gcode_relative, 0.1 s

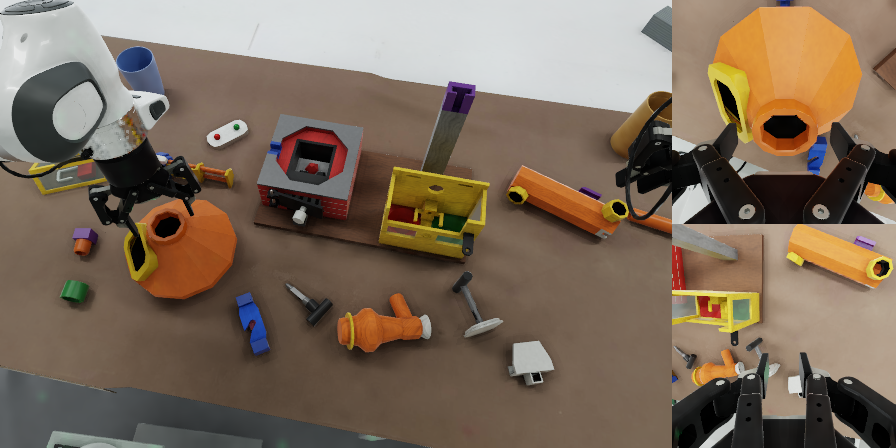R 510 -322 301, 8 25 -96, 2 -97 -25, 31. L 407 335 134, -22 -14 -97, 58 -82 -1, 87. Camera 140 4 763, 45 8 -89, 19 -98 1

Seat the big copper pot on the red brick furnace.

T1 G91 G1 X0.0 Y0.0 Z0.0 A0.0 B0.0 C0.0 S31.1
T2 G91 G1 X0.1 Y-0.1 Z-0.4 A0.0 B0.0 C0.0 S87.6
